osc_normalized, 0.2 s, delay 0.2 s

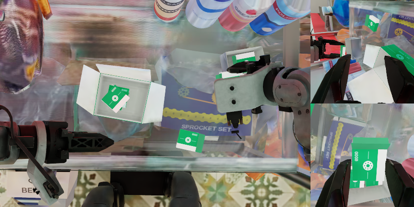R 350 -162 96, 10 34 -93, 97 19 17, 37. L 244 62 124, -1 -86 -51, -2 51 -86, 43. Camera 301 3 699, 1 -5 -100, 3 -100 5

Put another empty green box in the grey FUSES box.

[0.045, -0.077, -0.052, -0.070, -0.060, 0.028, 0.36, 0.000, 0.000, 0.000, 0.000, 0.000, 0.000, -0.03]
